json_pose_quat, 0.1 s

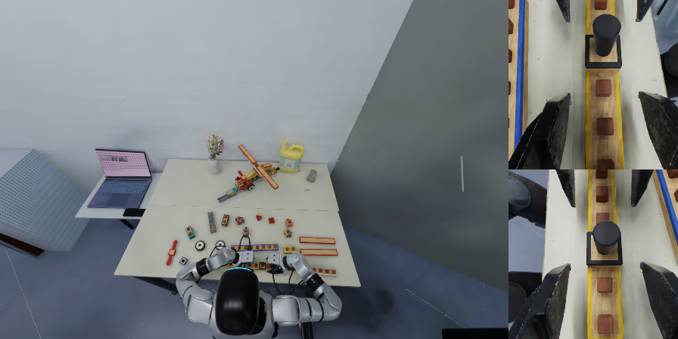R 194 -100 52, 3 72 -70, 100 -5 -1, 51. L 198 -23 42, -4 -71 -70, -100 5 1, 53. Camera -57 -44 1066, 65 2 -76, 3 -100 -1
{"right": {"position": [0.194, -0.100, 0.052], "rotation": [0.272, -0.669, -0.634, -0.277], "gripper": 0.051}, "left": {"position": [0.198, -0.023, 0.042], "rotation": [0.283, 0.639, -0.666, 0.261], "gripper": 0.053}}

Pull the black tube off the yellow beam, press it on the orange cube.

{"right": {"position": [0.193, -0.099, 0.051], "rotation": [0.273, -0.670, -0.633, -0.275]}, "left": {"gripper": 0.051}}
